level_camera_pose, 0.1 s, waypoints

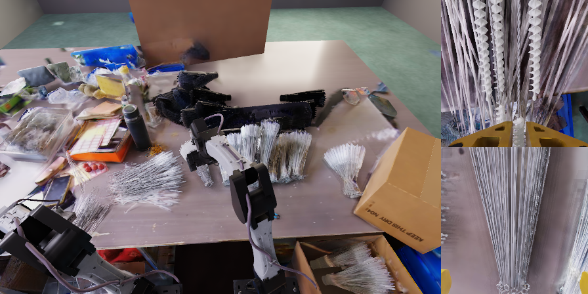R -67 742 565, -14 93 33, 92 0 40, 85. L -542 808 257, 3 100 6, 99 -2 -10, 7. Camera 854, 0 75 66, 100 0 0
R483685391486593533592500540085 L365702314503600506599498490007

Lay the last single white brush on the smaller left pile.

R483685391486593533592500540084 L364704313502600503600499490000
